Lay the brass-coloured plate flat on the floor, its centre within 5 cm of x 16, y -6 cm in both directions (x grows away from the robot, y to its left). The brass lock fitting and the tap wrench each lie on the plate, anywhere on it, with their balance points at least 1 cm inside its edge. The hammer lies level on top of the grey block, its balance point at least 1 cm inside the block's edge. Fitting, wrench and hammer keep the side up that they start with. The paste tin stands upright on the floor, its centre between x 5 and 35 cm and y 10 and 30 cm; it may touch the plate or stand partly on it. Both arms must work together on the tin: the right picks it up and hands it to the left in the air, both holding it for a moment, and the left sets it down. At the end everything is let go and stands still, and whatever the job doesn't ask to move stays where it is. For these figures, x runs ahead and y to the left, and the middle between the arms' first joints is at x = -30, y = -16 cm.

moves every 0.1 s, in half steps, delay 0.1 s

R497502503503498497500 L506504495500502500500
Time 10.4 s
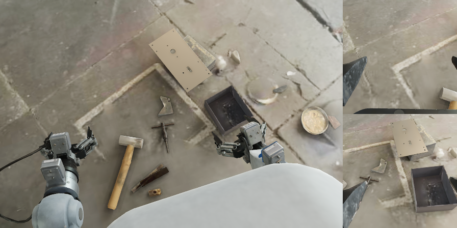C572 R541741321461559571588501547102e613664195 L433742317487559579598499518101e451685168

R496506505504496493500 L509510492498504499500
R491512510508492486493 L520524481496508501500
R487518515512490479493 L527534472496512501500
R482522520515488475488 L538546461494516500488e464476479
R479526521517486472492 L539550457491518502488e462474481
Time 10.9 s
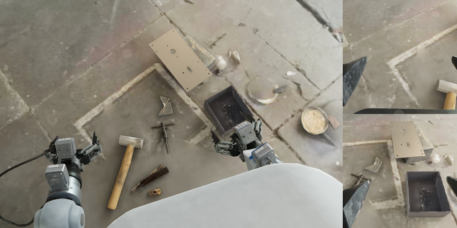C572 R540743324465558574585486551095e614667198 L438747314492560579599499511100e448683166

R479528523517484470489 L544554457491518502460
R477528522517484470492 L544552457492518500466
R477528522517484470488 L543554454492518500476
R477528522517484470492 L540552455491518502493
R479528523520484468488 L543552454491518502500
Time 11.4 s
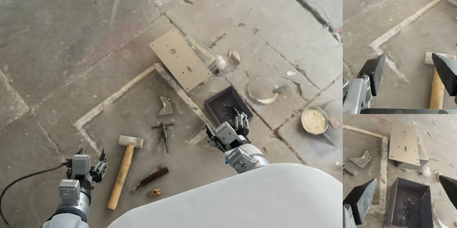C572 R535749330470554578569455557079e614675208 L448759304503565576600500495059e442678162

R479528523520484468492 L544550457494518500500
R479530521517484470488 L544552455492518500500
R479528523517484470492 L543554454491518502500
R479528523518486468488 L536546461493516502500
R479528523518486468492 L533542464494514500500
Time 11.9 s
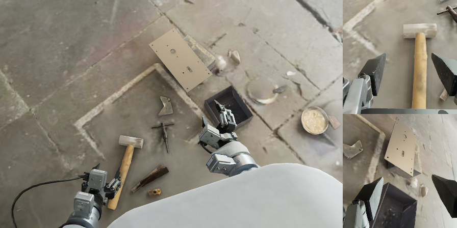C572 R531755336474548584544429555063e612682218 L458770294514570570598501480058e438676161

R479530523517484470488 L524528476496510499500
R479530523517484470492 L515520484496508501500
R483530524520484468488e475524528 L506510493
R481528524520484468492e471524523 L502504499
R481534522515486469488
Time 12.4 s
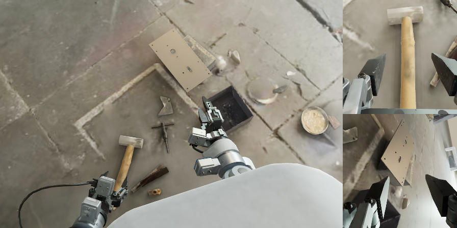C572 R526760343474540588513411544047e608688227 L463776289518572567596500473058e436676162

R483534524515488471492
R483538524512490479492
R486540521508492486500e459522511
R491534516505494491500e463516498
R499530512
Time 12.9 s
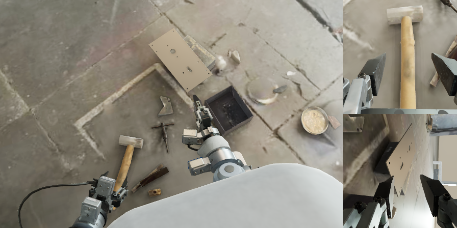C572 R521768348473535590492406534035e602692233 L463776289518572567596500473058e436676162

R504518509e494506515 Le498498499
R498514508
R498516508501500498500
R499512504e495504511 Le500500500
R495510503
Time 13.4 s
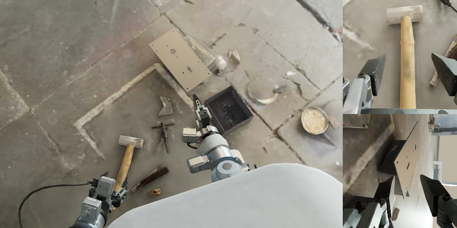C572 R522773350474535590490406534035e598694235 L463776289518572567596500473058e436676162

R496510505
R499510504
R498506501e496502505 Le500498500
R497508503
R496512505
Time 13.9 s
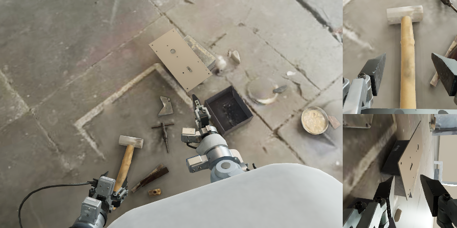C572 R521775351474535590490406534035e597695237 L463776289518572567596500473058e436676162

R496512505
R496506501
hold
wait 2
L501508502
L502516507
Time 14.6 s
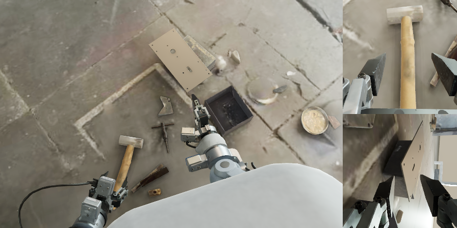C572 R521776352474535590490406534035e596695238 L463776289518572566596500473058e436676162

L507534512
L510548517
L509556513
L505554512
L504550507
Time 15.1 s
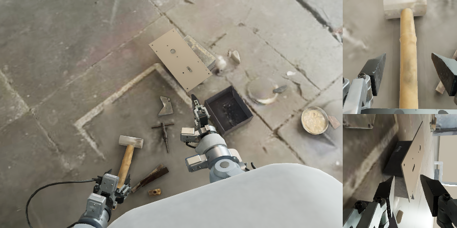C572 R521776352474535590490406534035e596695238 L464786292518572567596501473058e438681167

L505546506
L503534503
L502524501
L502510501501500498460
L504504501501500498460
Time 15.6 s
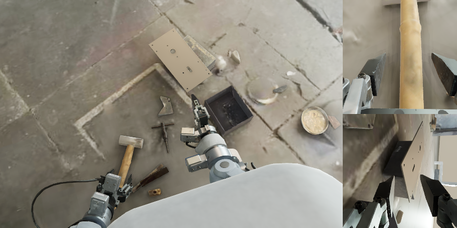C572 R521776352474535590490406534035e596695238 L464794293518572567596500473053e440685172

L503500503502500501460
L501498502502500501471
L501498502500500500471
L501498502500500500471
L501476502
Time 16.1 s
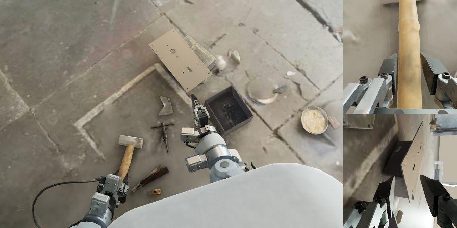C572 R521776352474535590490406534035e596695238 L464795293518572567596500473029e440685171

L501454502
L500414506
L499388510
L502394513
L502414513
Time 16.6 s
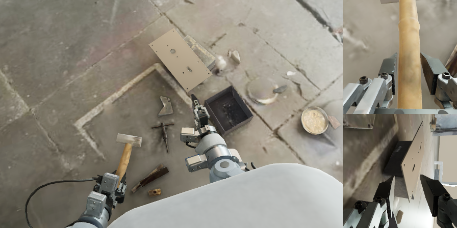C572 R521776352474535590490406534035e596695238 L464780292518573565596500473029e437680166

L502452509
L500478508
L499492504
L499492504
L498492506
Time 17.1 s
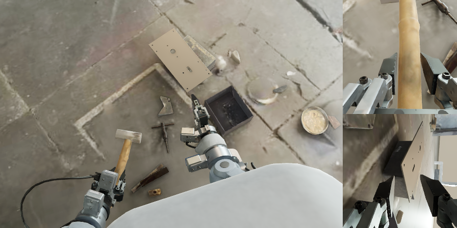C572 R521776352474535590490406534035e596695238 L465773293518573566596500473029e436677163

L498492506
L499494504
L499496504
hold
hold
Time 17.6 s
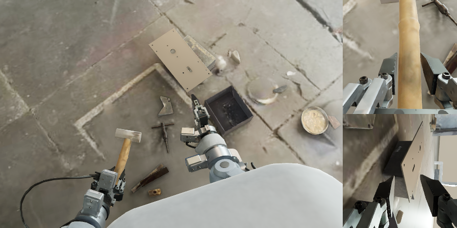C572 R521776352474535590490406534035e596696238 L464772293518572567596500473029e436677164

hold
R498506508 L496496507
R495510517 L492494512
R492514533 L480488525
R490518543 L473484534
R490518547 L461478547
R490518547 L460476553
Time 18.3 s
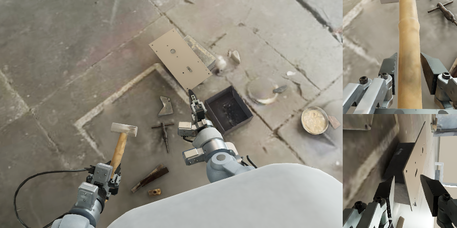C572 R518779358473535590490406534035e592697243 L461770298519572566596500473029e434679167

R492516543 L457474556
R492516541 L455476556
R497512530 L453478553
R500508523 L453478555
R501504511501500498465 L455478554
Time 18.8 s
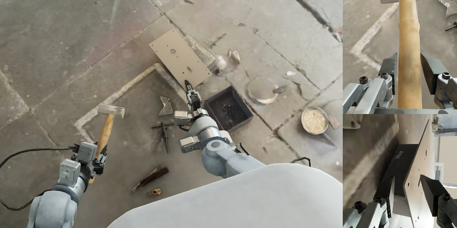C572 R516783367473535590490406534035e586699250 L451764312519572567596500473029e429682175

R501500504501500498465 L455476554
R502490501501500498477e516496509 L453476553e464502546
R505490497498500499485e523494507 L453476555e461500549
R505468497498500499486 L455480554
R506450495498500499487 L460480553
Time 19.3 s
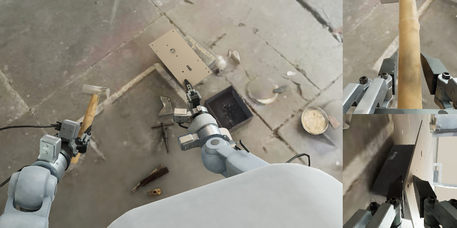C572 R515780369473534590490406533013e588699252 L440757325518572567596500473029e422683186

R504440495500500500489 L464484546
R504448493498500499492 L469486537
R502464492498500499495 L481494522e476492524
R502470494 L488498513e477488516
R502472494e506498479 L492502506
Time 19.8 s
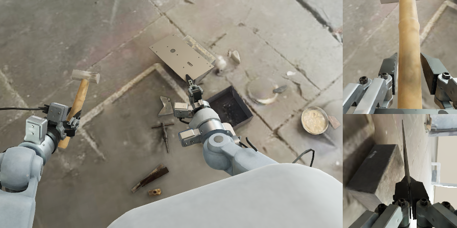C572 R516767368473535590490406533002e595697249 L433753334518572567596500473029e417683194

R502468499e503498476 L494500505
R501466504 L494500505
R498466508 L496500505
R500470508 L498502501e481488507
R502472507e494500484 L498504499e477486506
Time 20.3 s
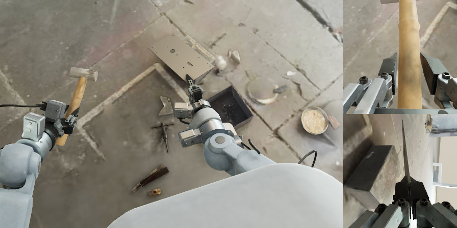C572 R516763367473536589490407535002e597696246 L432752336518572567596500473029e415683196

R502472507e492502479 L496504499
R500472506
R500476506
R500480506
R502486507 Le489492503
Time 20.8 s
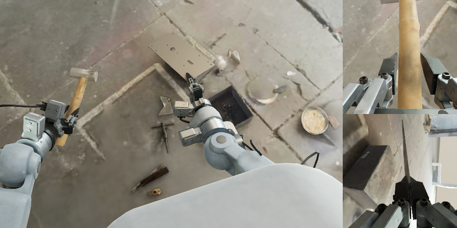C572 R516760367473536589490407534002e596696243 L432753335518572567596500473029e413681196

R502486507 Le489492503
R502486509
R502486509
R502490507
R501492504
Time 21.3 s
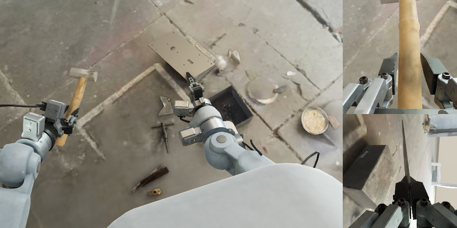C572 R516760367473535590490406534002e596696243 L432753335518572567596500473029e412680196

R499494504
R499496502
hold
hold
hold
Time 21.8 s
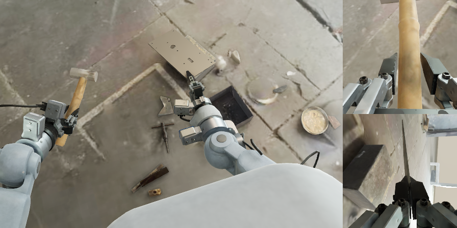C572 R516759368473535590490406533002e596696243 L432753335518572567596500473029e411680197

hold
R492500493498498499499
R485500487499494498499
R465498471499488498499
R452500459496484499499e502498486
R439500451494480498499e502498486
R439498451494480498499
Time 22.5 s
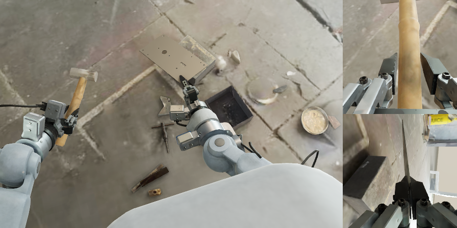C572 R509758363466536587485407533002e598695243 L432753335518572567596500473029e411680197

R437494451494480498499
R438496449494480498499
R438496449496478499499
R439496451496478499499
R439494453496480499499
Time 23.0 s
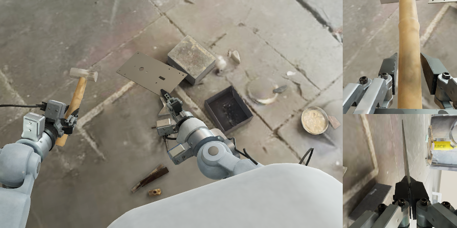C572 R494757351452540578477408533002e599695243 L432753335518572567596500473029e411680197

R437492452496480499499
R437494451494478498499
R439494451495478496499
R439494453497480497499
R437492452496480499499
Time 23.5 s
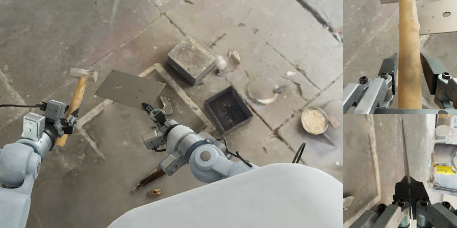C572 R480756340441544567469410531002e600695246 L432753335518572567596500473029e411680197

R435494450496480499499
R435492450496480499499
R446506457496482501499
R456518466496486501499
R476548481496492499499
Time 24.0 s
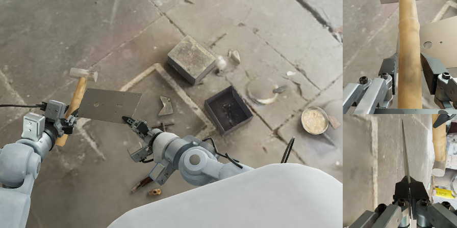C572 R467756329431546556463411528002e597696250 L432753335518572567596500473029e411680197

R487564488
R498574493
R500574494497500497499
R500562492495500494499
R503552488493500494499
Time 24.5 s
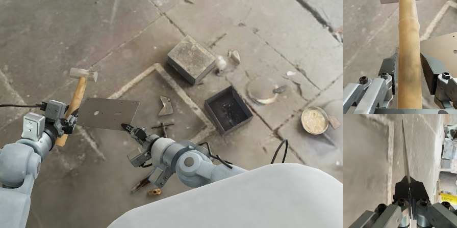C572 R465770328430548554461412528002e592698251 L432753335518572567596500473029e411680197

R503542488492500493499
R511552484491500489499e497500518
R516564480487500486498e498500520
R522570475488498484497
R526570476488498484495
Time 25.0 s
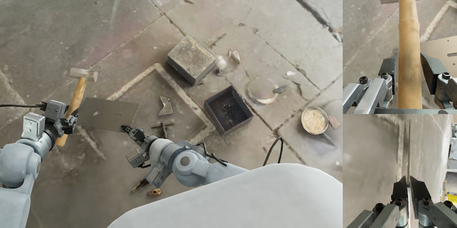C572 R464776328432552552458414531007e590698254 L432753335518572567596500473029e411680197

R523568478487500486493
R521566477487500486491
R521566477487500486489
R521560477487500488495
R519556476489500488493e497500516
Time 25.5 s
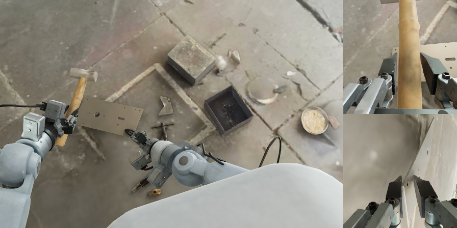C572 R467784326436559550452419534016e588699255 L432753335518572567596500473029e411680197

R516544480491500489505e501498517
R516534482494498492500
R518522482495500494511
R513510485497500497509
R519506478496500499507
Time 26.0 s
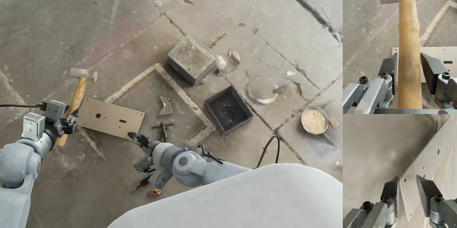C572 R469790324439564547449423538026e588698258 L432753335518572567596500473029e411680197

R524508474
R532510470
R529508471e528492496
R532504470e532490497
R530498469
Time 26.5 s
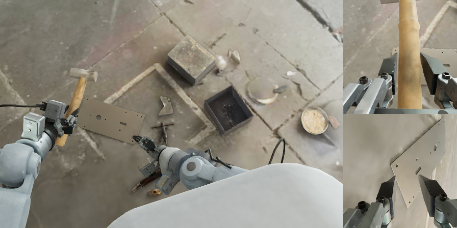C572 R475789320439563547449423538031e594697256 L432753335518572567596500473029e411680197

R520480473
R517466478
R509466484
R508478486
R508496488
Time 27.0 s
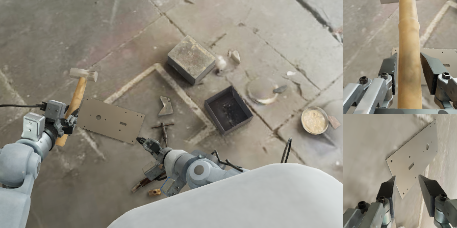C572 R478781317439563547449423538031e601694255 L432753335518572567596500473029e411680197

R507508490
R507514490
R509514490
R506510493
R504506495
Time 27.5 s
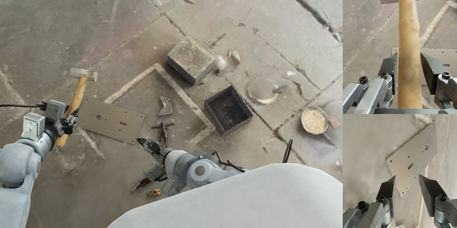C572 R479781316439564547449423538031e602694255 L432753335518572567596500473029e411680197

R503504497
R501504498
hold
hold
hold
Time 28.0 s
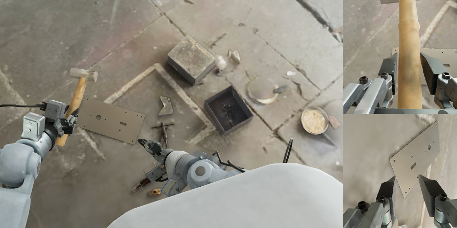C572 R479781316439565546448424539031e602694254 L432753335518572567596500473029e411680197

hold
R506496502499502502500 L507502504
R512492501499506502500 L515504506
R532486505496514505500 L531508515
R546482505491520508500 L544510521e505512524
R562478510491524510500 L557512527e509514532
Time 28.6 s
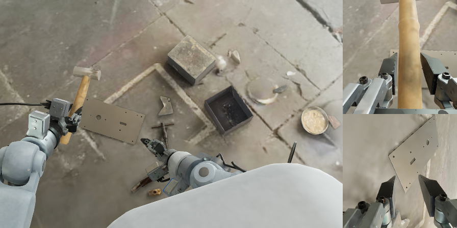C572 R483780316441564549453424544031e605692252 L435754338518572567596501473029e413682199

R566472511491528510500 L563514529
R572472510491530510500 L568516530
R570472510490528512500 L568514532
R572476510490528512500 L566514532e519518541
R574478511490530512500 L566514532501502498490e517516542
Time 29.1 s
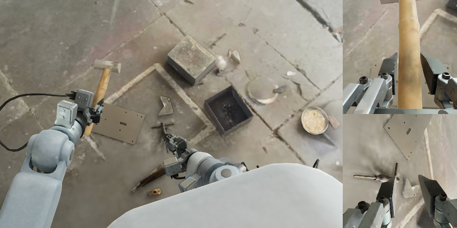C572 R500774318447564556474425561031e613687242 L450757345518572567596501474029e419688207

R574480509490532512500e518476439 L566516532
R576482510488530511500e515476436 L567514534
R574482511488532511523 L566514532
R573482513490532512523 L566514532e526514545
R572484510490532512540 L566516532e523510548
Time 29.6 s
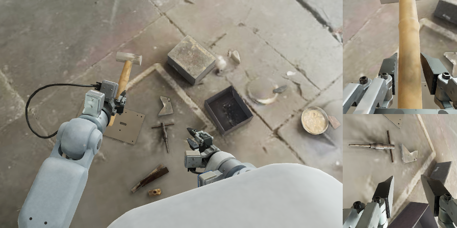C572 R518770321457565563500430572043e618681229 L466761353519572567596500473029e426692217

R576488510490530512533 L566514532499504502490
R576488512490530512540 L568514532
R576490512488532511528 L566514532
R576490512490532512516e488482447 L566516532
R578490512490532512505e487484446 L566516532e527502550
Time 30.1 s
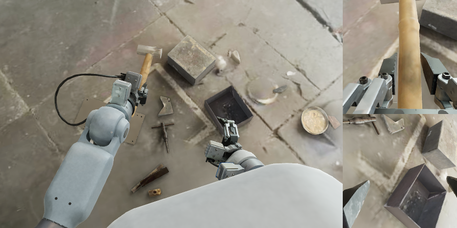C572 R536767323468567566528440575099e619676218 L481764361519572567596500472029e434695228

R579494508488532511500 L564516531e522498552
R578492512491532510500 L563514533
R578494512491532510500 L568514532
R578496510488532511500 L568514532
R578496510488530511500 L566514532e528490556
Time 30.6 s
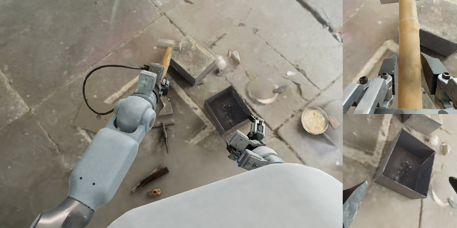C572 R554766325479571567554452569101e616673207 L497768369519572566596500472029e443695239

R578496512491530510500 L566514532e524486559
R580498513491532510500e474502474 L561514532
R578498510488532511500 L564516531
R580498511488532511500 L552524523
R580498513491532510500 L538530519500502500490e523482544
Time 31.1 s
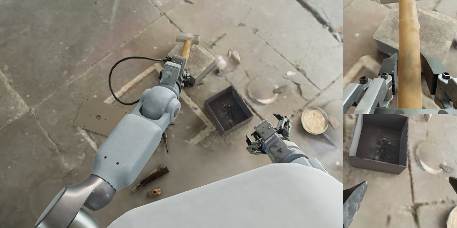C572 R572766327489577563576466555101e611672202 L513772377520572567596500472029e452693251

R580502513491532510500 L520536510e508482538
R578504512488532511500 L507534506
R580506513488532511500e499510512 L504524501
R580506513491532510500e504510516 L507516498
R582510511490530507500 L506504502500502500524
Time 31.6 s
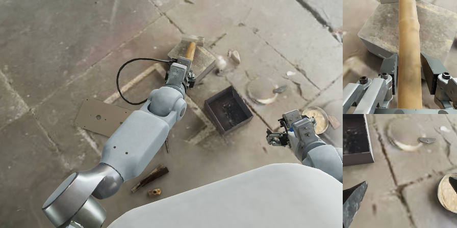C572 R590767329497582557592480534101e608675202 L516779379520572566596500472029e456691258

R580512513489530509500 L506500502500502500524
R577512514490530512500 L506500500500502500521
R578514512490532512500e578474546 L506506493499502502507e492492512
R579516508490528507500e593462552 L504508493e490490514
R566520502489520503500 L500508494
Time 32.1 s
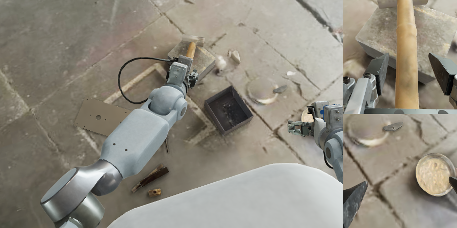C572 R608770332501587549599494508101e614675209 L517778380521571567596500471052e455689260

R548518499491516504500 L497506495
R541512503495514503500 L499506496
R536510504495512503500 L499504498
R529508502495510503500e529484523
R526504503498508501500 Le490490514
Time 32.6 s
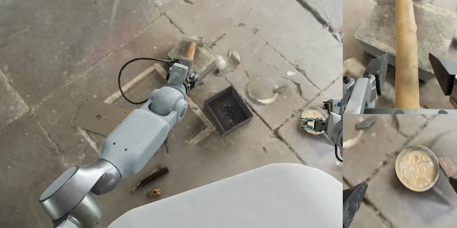C572 R618774332504590543600499495101e623672216 L517779379520572566595500470052e454689261

R521506500498506501500 Le487490515
R517506499e528480517
R514502502498504499500e535472523
R519504499496504499500
R517508499498506501500
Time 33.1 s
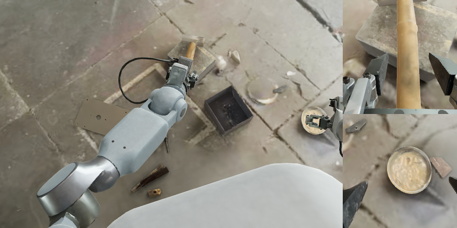C572 R622775333504591541599500490101e629667221 L516779379520572567595501470052e453688262

R515504500e525476520
R508500502e528476519
R507502496 Le493492508
R502504494 Le493494508
hold
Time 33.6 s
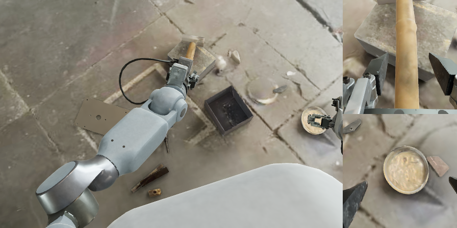C572 R624775333504591540599501488101e632665223 L517779379520572566596500470052e452687263

hold
hold
hold
L501490498
L500480500
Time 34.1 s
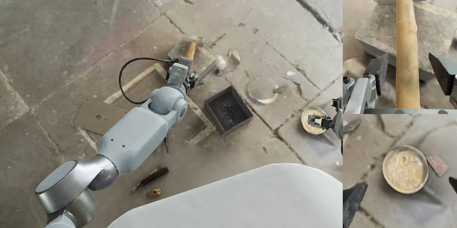C572 R624775333505591540599500488101e632665223 L516779379520572566596501470052e451687263

L502460494498498499500
L501446490
L501444475497494497500
L497452460494490498500
L495466444490488497500e465502477
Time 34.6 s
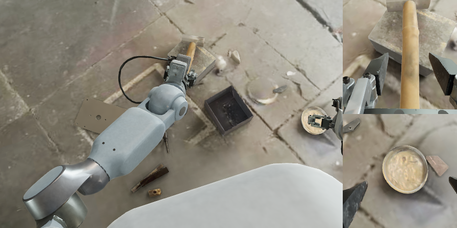C572 R624775333505591540599500488101e632665223 L514770375516574565597501475052e446688260

L493476438490488497500e464500479
L488486434491490502494
L493494429490488499494
L492500429488486497493
L487504432488486499500e478502477
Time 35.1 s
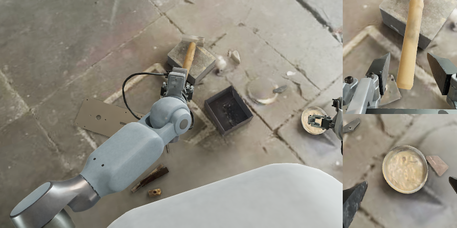C572 R624775333505591540599500488101e632665223 L510767361509579560599500486048e440690253

L484508433488486499500e475498486
L485506435491488502500
L488512434490486499500
L491518431488486499500
L485520437490486499500e485502481
